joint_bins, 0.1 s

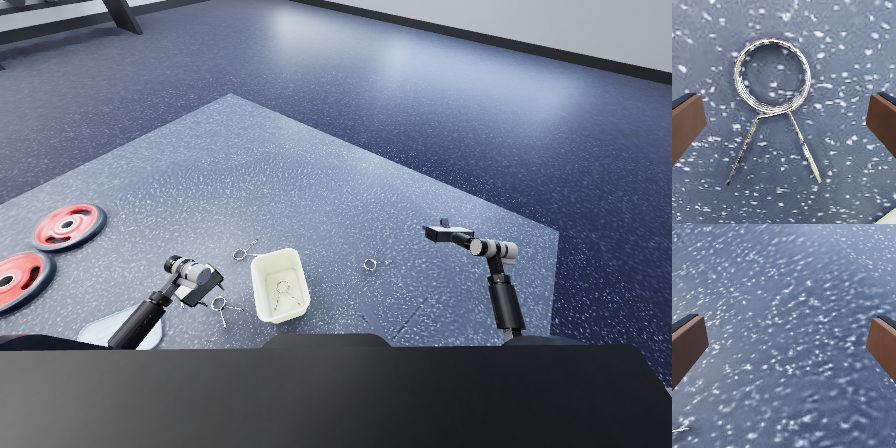R joints 110 -78 -87 -77 17 52 -7, 690 -456 233, 72 2 -69, 1 -100 -2, 74. L joints -85 -83 110 -96 -5 88 -74, 445 460 88, 0 0 -100, 80 -60 0, 74. Torso joints 173. Base. Camera 136 -1 1028, 58 -3 -81, -1 -100 3

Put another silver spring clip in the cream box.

128 128 128 128 128 128 128 255 128 127 127 135 128 122 129 255 128 128 128 128
